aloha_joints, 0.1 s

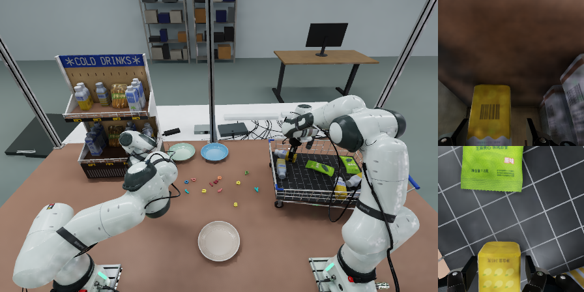R joints 18 22 -14 -111 5 133 124, 618 -478 132, -1 -3 -100, -85 53 -1, 65. L joints 105 -78 -102 -108 -128 147 -122, 766 434 188, 79 2 -61, -2 100 1, 73. Camera -361 8 996, 79 -3 -61, -4 -100 0
[1.827, -1.364, -1.788, -1.881, -2.232, 2.571, -2.134, 0.82, 0.307, 0.391, -0.239, -1.939, 0.094, 2.326, 2.156, 0.73]

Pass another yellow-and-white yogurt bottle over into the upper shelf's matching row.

[1.700, -1.295, -1.726, -2.022, -2.200, 2.562, -2.114, 0.82, 0.296, 0.397, -0.226, -1.939, 0.124, 2.342, 2.136, 0.26]
